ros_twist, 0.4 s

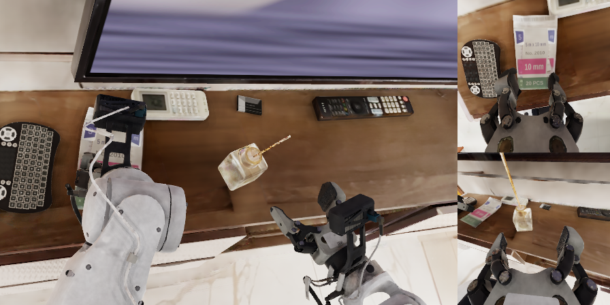R 382 -255 91, 92 33 -22, 34 -94 0, 102. L 440 42 55, 53 -6 -85, -15 -99 -2, 59. Camera 147 184 835, 36 -38 -85, -15 -93 35

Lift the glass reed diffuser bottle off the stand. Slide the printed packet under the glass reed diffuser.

right_twist: {linear: {x: 0.020, y: 0.074, z: -0.070}, angular: {x: 0.00, y: -0.03, z: 0.05}}
right_gripper: {position: 0.096}
left_twist: {linear: {x: -0.019, y: -0.092, z: -0.006}, angular: {x: -0.02, y: 0.15, z: 0.03}}
left_gripper: {position: 0.038}
